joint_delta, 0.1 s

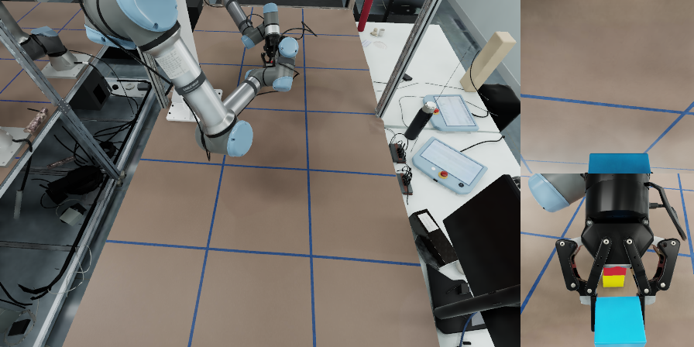R joints 36 -46 84 -47 133 -14, 430 59 202, -13 63 -77, 98 20 0, 88. L joints -35 -111 -93 -162 -115 -189, 423 109 164, 15 -75 -65, 98 19 1, 51. Camera 431 -1132 1012, -4 57 -82, 100 7 -1

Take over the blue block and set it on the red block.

R556427597467555489500 L482590468443489493460
